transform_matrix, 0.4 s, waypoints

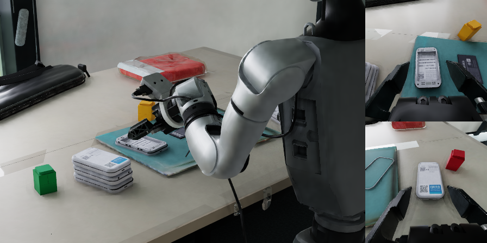R 260 -228 25, 83 -22 -52, -25 -97 0, 73. L 366 108 44, 80 15 -58, 18 -98 0, 75. Camera -626 849 550, 71 -60 -37, -65 -76 0
right matrix: 0.501 -0.254 0.828 0.260 -0.128 -0.967 -0.220 -0.228 0.856 0.004 -0.517 0.025; gripper: 0.073
left matrix: 0.573 0.185 0.798 0.366 0.106 -0.983 0.152 0.108 0.812 -0.003 -0.583 0.044; gripper: 0.075

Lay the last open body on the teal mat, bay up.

right matrix: 0.478 -0.254 0.841 0.263 -0.134 -0.967 -0.216 -0.228 0.868 -0.010 -0.496 0.032
left matrix: 0.578 0.180 0.796 0.366 0.104 -0.984 0.147 0.108 0.810 -0.002 -0.587 0.044
